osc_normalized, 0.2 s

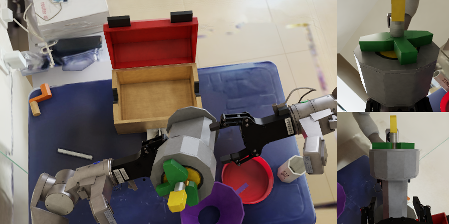R 352 -119 266, -9 96 -26, 70 24 68, 69. L 348 -37 243, 8 -96 26, -69 -24 -68, 54. Camera 153 12 988, 36 -5 -93, -14 -99 0

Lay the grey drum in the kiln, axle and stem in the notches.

[0.000, 0.006, 0.005, -0.001, 0.000, 0.002, -0.99, 0.006, 0.003, 0.000, -0.001, 0.004, 0.006, -0.08]
